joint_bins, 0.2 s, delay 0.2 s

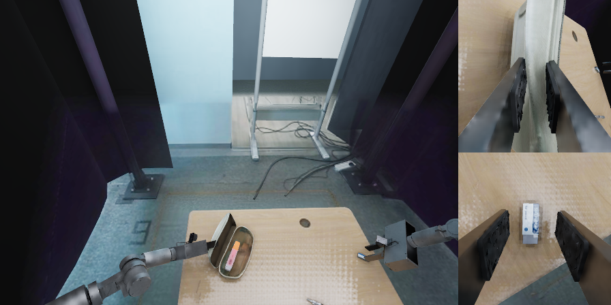R joints 133 -38 -137 -55 89 68 -72, 473 -564 45, 21 35 -91, 86 -51 1, 39. L joints -93 -78 144 -88 -24 21 -40, 493 56 83, 46 -75 -49, -26 -63 73, 13. Torso joints 215. Base. Camera 58 1 906, 77 -1 -63, -1 -100 0

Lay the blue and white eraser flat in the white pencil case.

127 126 128 132 128 125 126 78 128 128 128 128 128 128 128 23 128 128 128 128
